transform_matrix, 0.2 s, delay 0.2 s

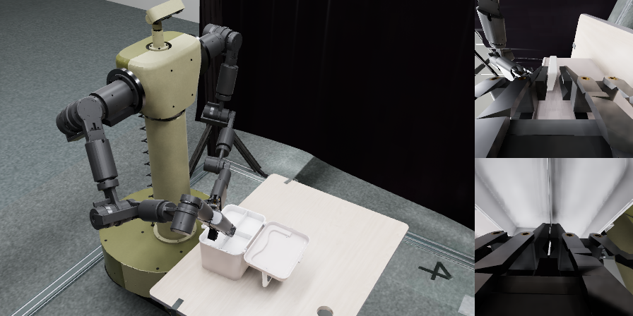R 459 -242 134, -4 59 -81, -100 -9 -1, 2. L 362 -214 101, 42 -91 0, 1 0 -100, 17. Camera 1208 -1302 1319, -46 69 -56, 83 56 0
right matrix: 0.074 -0.996 -0.045 0.459 -0.805 -0.086 0.587 -0.242 -0.588 -0.008 -0.809 0.134; gripper: 0.002
left matrix: -0.908 0.006 0.419 0.362 -0.419 0.000 -0.908 -0.214 -0.005 -1.000 0.003 0.101; gripper: 0.017

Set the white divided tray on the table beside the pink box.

right matrix: 0.075 -0.996 -0.044 0.459 -0.805 -0.086 0.586 -0.243 -0.588 -0.008 -0.809 0.157; gripper: 0.000
left matrix: -0.907 0.010 0.421 0.364 -0.421 -0.010 -0.907 -0.213 -0.004 -1.000 0.013 0.101; gripper: 0.018
